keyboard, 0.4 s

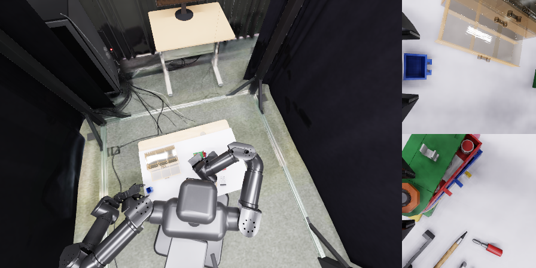R 33 1170 215, 10 99 8, 65 0 -76, 51. L -368 1205 63, 54 80 28, 46 0 -89, 71. Camera 1294, 2 92 38, 100 -2 0

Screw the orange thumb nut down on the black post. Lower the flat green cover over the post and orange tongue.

R> r1 w1 k3 q11 j1 z2
